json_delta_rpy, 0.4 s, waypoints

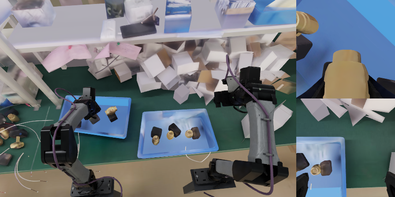R 278 -364 320, 47 -2 -88, -1 -100 2, 90. L 394 335 114, 37 27 -89, 59 -81 0, 37. Camera -105 14 965, 55 -3 -83, -9 -100 -2

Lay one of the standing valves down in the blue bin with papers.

{"left": {"position": {"x": 0.9, "y": 10.0, "z": -40.0}, "rotation": {"roll": -17.2, "pitch": 21.9, "yaw": 1.0}, "grip": 0.37}}
